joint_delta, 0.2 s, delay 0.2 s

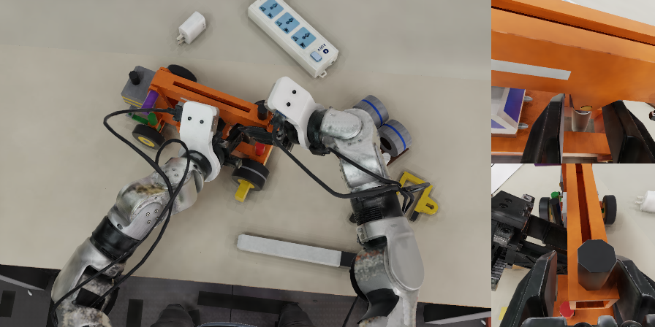R joints -73 -22 38 51 31 17 57, 398 36 126, 21 85 -48, 97 -25 -2, 36. L joints -38 32 -23 0 -70 37 26, 407 64 87, 82 -35 -45, -25 -93 27, 27. Camera 60 -6 935, 32 5 -95, 15 -99 0

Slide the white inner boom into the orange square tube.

R502483499475503508499501 L512508501484491516509501
